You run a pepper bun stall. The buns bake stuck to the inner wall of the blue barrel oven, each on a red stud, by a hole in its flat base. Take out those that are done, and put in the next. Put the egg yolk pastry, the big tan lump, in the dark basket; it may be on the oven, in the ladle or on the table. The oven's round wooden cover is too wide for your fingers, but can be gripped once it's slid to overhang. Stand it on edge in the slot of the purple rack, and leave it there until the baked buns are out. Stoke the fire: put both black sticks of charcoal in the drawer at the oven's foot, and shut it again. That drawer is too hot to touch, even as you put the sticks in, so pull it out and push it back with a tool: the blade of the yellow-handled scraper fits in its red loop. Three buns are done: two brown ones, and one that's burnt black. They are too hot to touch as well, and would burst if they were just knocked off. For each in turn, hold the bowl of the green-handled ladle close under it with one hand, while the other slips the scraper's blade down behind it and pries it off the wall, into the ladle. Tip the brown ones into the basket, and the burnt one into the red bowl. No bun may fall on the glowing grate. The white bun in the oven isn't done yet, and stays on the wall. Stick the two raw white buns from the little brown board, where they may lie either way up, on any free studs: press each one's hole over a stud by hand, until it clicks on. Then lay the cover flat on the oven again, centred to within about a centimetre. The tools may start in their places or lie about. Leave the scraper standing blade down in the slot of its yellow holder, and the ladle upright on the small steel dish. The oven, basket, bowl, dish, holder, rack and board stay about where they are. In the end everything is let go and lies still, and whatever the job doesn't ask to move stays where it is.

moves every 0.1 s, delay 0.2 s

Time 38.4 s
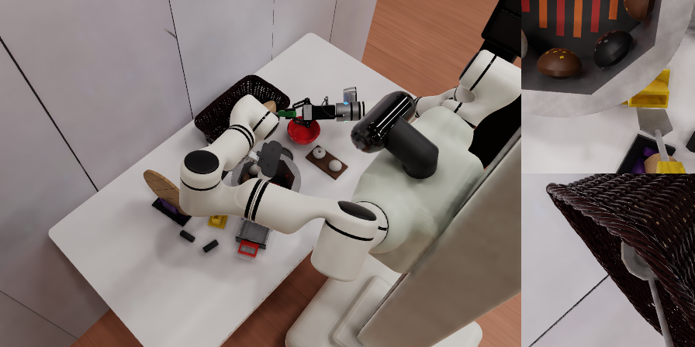C558 R514767471401511506504572431018e624720441 L463753399461592508478500402019e472660349

R498499498
R498498499
hold
hold
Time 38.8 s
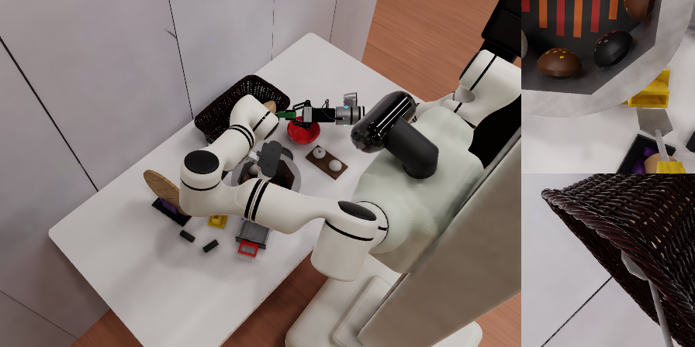C558 R514767471401509507501571430018e623722439 L463753399461592508478500402019e472660349

R499498499
hold
hold
hold
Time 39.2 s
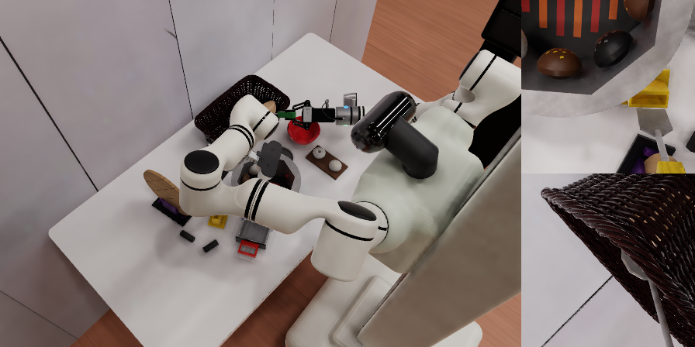C558 R514766471401508507501571429018e623722439 L463753399461592508478500402019e472660349

hold
L500509499
L500517499500501499490
L501514499
L501511500
L501512501
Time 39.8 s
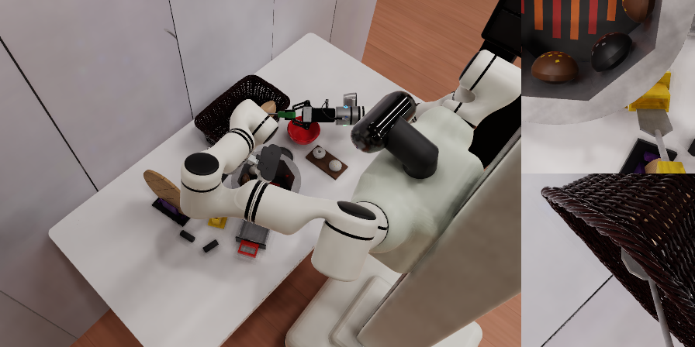C558 R514766471401509507501571429018e623722439 L463757399462592508478500403019e472662349

L501510499
L501508500
L501508500
L501509500
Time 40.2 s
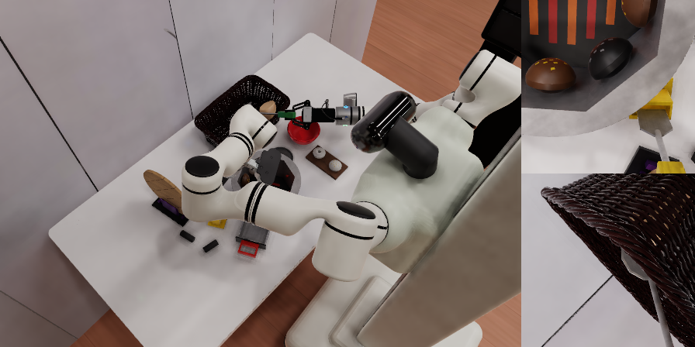C558 R514767471401509507501571429018e623722439 L463760399462592509477500403019e472665349

L501506500
L501506500
L501507500
L500508500
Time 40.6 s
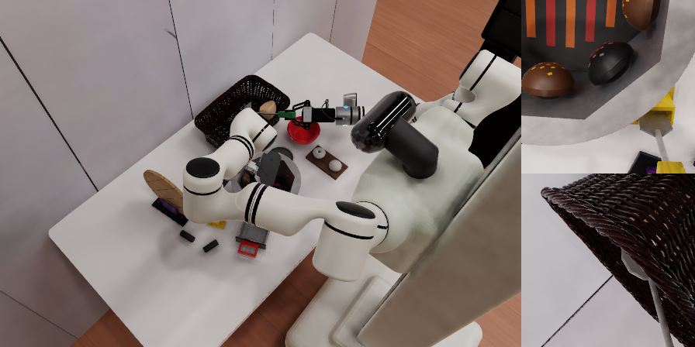C558 R514767471401509507501571429018e623722439 L463763399462592509477500403019e473666349

L500506500
L501503500500500500514
L501501500500500500514
L501501500501500500512
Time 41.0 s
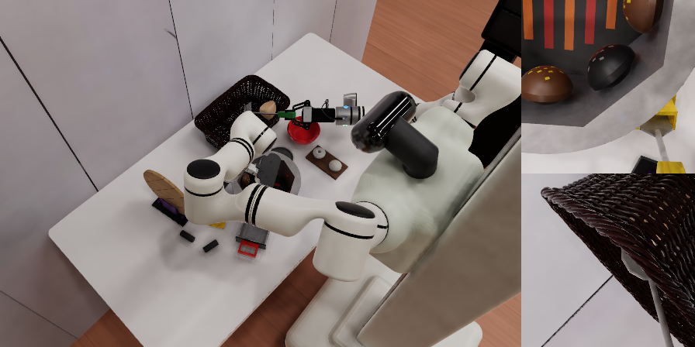C558 R514767471401509507501571429018e623722439 L463765399462592509477500403019e473668349

L500500500
hold
hold
hold
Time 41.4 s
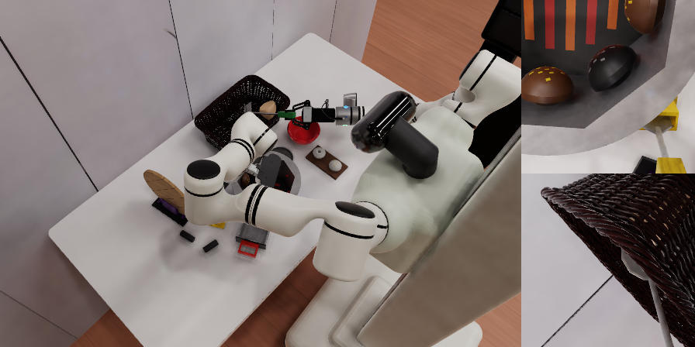C558 R514767471401509507501571429018e625721439 L463765399462592509477500403032e473667349

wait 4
R500485500 L505486499
R500470500 L509472498
R503467501502499499490 L506466493499505500507
R506472503502499498490 L501466486498509499507
R510474498509493496490 L491475475497515498517
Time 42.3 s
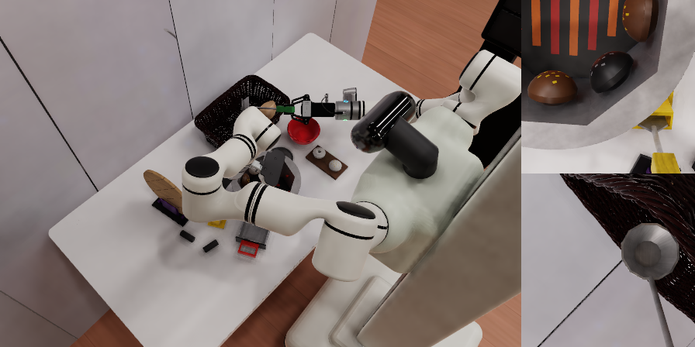C558 R513756470400508506501570429018e631718441 L466757398463592510474500403034e471662345

R514479494515487494490 L482485470497520497514
R517486494518483494490 L481509469498518496513
R517489492520481494490 L484527476499517496507
R516490490520481493490 L490542481498515496500
